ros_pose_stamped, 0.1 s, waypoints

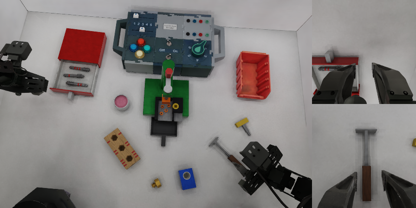R 214 -255 56, 34 38 -86, 78 -63 4, 35. L 378 420 83, 14 -1 -99, 4 100 0, 30. Camera 154 16 774, 29 1 -96, 9 -100 1
right_pose: {position: {x: 0.2140, y: -0.2554, z: 0.0561}, orientation: {x: -0.868, y: -0.421, z: -0.246, w: 0.098}}
right_gripper: {position: 0.0353}
left_pose: {position: {x: 0.3779, y: 0.4200, z: 0.0834}, orientation: {x: 0.019, y: 0.997, z: -0.003, w: 0.068}}
left_gripper: {position: 0.0298}

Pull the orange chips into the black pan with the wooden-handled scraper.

right_pose: {position: {x: 0.2061, y: -0.2590, z: 0.0552}, orientation: {x: -0.869, y: -0.415, z: -0.244, w: 0.111}}
right_gripper: {position: 0.0356}
left_pose: {position: {x: 0.3780, y: 0.4200, z: 0.0833}, orientation: {x: 0.026, y: 0.997, z: -0.001, w: 0.070}}
left_gripper: {position: 0.0311}
